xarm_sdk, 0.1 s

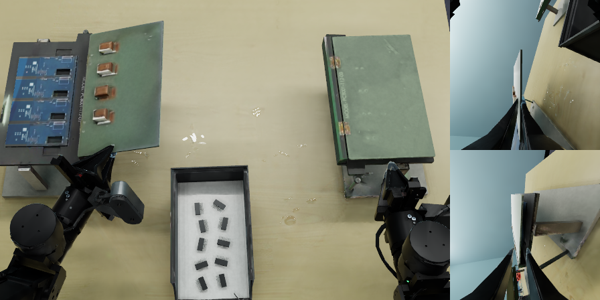R 323 -293 135, 97 1 -23, -23 0 -97, 20. L 363 165 150, 90 -43 -8, -21 -26 -94, 6. Camera 2 -23 958, 41 0 -91, -2 -100 -1
right.set_servo_cartesian([323.3, -293.2, 134.8, -103.2, 0.3, -89.6])
right.set_gripper_position(190)
left.set_servo_cartesian([363.1, 165.0, 150.3, -94.7, -18.7, -114.2])
left.set_gripper_position(58)

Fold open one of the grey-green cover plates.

right.set_gripper_position(186)
left.set_servo_cartesian([360.6, 156.3, 138.9, -100.1, -5.4, -118.6])
left.set_gripper_position(7)
